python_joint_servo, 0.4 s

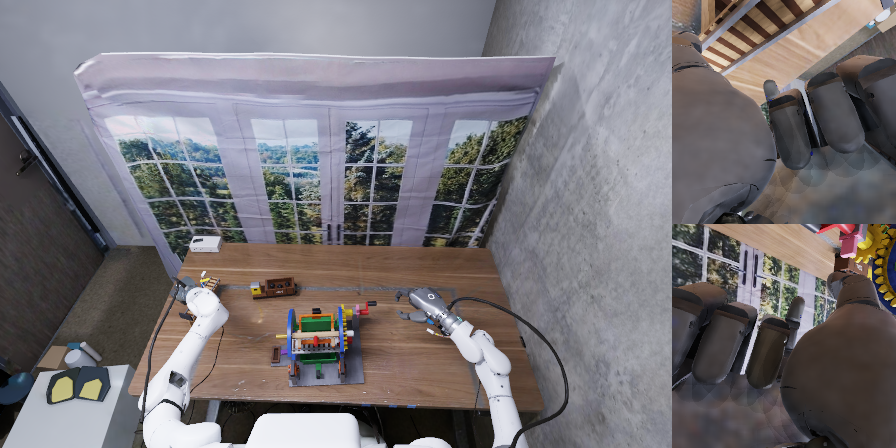R joints -65 -48 11 -96 -22 40 13, 528 -255 234, 32 48 -81, -92 -5 -39, 29, tips -72 -142 226, -70 -179 228, -35 -148 128, -15 -150 123, 1 -156 117. L joints 22 46 35 -85 19 70 -10, 656 505 124, 20 -6 -98, 28 96 0, 68, tips -66 132 222, -66 212 222, -27 155 120, -5 155 118, 13 161 109. Camera -129 -55 1312, 70 1 -71, 1 -100 -1
right.servo_j([-1.133, -0.844, 0.193, -1.682, -0.388, 0.691, 0.224])
right.gripper.move(0.029)
right.move_thumb(-0.072, -0.142, 0.226)
right.move_index(-0.070, -0.179, 0.228)
right.move_middle(-0.035, -0.148, 0.128)
right.move_ring(-0.015, -0.150, 0.123)
right.move_little(0.001, -0.156, 0.117)
left.servo_j([0.379, 0.799, 0.619, -1.484, 0.334, 1.222, -0.179])
left.gripper.move(0.068)
left.move_thumb(-0.066, 0.132, 0.222)
left.move_index(-0.066, 0.212, 0.222)
left.move_middle(-0.027, 0.155, 0.120)
left.move_ring(-0.005, 0.155, 0.118)
left.move_little(0.013, 0.161, 0.109)

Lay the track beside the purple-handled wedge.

right.gripper.move(0.030)
right.move_thumb(-0.072, -0.143, 0.226)
right.move_index(-0.070, -0.179, 0.227)
left.servo_j([0.409, 0.753, 0.591, -1.413, 0.326, 1.162, -0.113])
left.gripper.move(0.070)
left.move_index(-0.066, 0.211, 0.222)
